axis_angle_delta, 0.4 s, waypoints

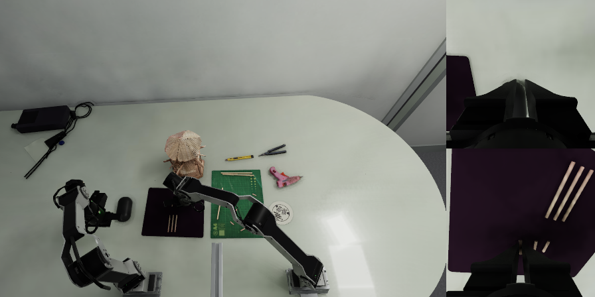R 298 162 22, 18 27 -94, -30 93 21, 3. L 192 428 95, -1 0 -100, 2 100 0, 12. Camera -106 -19 1015, 56 0 -83, -2 -100 -2

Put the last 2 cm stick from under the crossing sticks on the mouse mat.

right position: -0.1 0.3 -0.5; rotation: 0.92 -0.34 -0.19 0.3; gripper: 0.0
left position: 0.0 0.0 0.0; gripper: 1.2
